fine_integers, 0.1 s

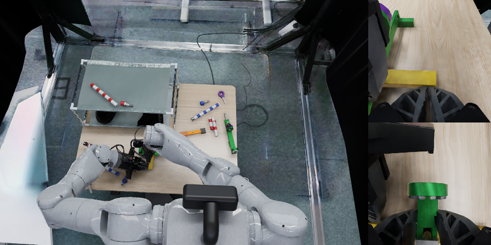R 342 250 29, 0 29 -96, 100 -1 0, 22. L 272 252 13, 1 -71 -71, -100 0 -1, 0. Camera -23 53 1304, 38 2 -92, 5 -100 0
34217,25041,2899,-20756,-20571,-3066,2208,27197,25217,1332,17610,-17616,7358,0

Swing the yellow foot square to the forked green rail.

34215,25047,2905,-20754,-20577,-3045,932,27024,24780,1346,17615,-17610,7329,0
